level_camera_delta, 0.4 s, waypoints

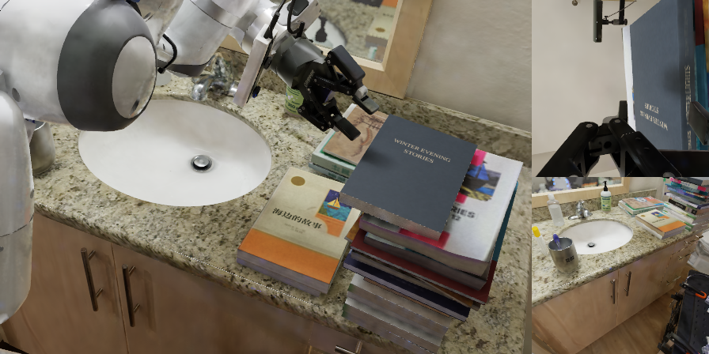R 185 522 687, 70 30 -64, -21 95 21, 60. Camera 813, 6 68 73, 100 -8 0

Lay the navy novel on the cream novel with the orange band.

R473549502480474474500
